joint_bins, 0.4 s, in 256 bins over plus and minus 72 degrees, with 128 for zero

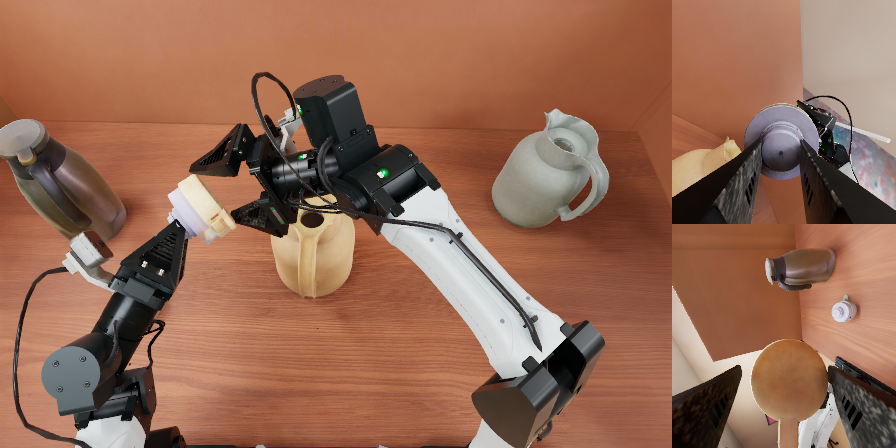R joints 38 105 112 -38 -47 74, 309 146 377, 1 93 -36, -15 -35 -92, 93. L joints 11 43 16 56 38 -82, 265 197 357, 79 -47 39, -53 -21 82, 34. Camera 0 7 840, 50 -2 -87, 0 -100 2

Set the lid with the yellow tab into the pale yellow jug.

128 128 128 128 128 128 255 128 128 128 128 128 128 33
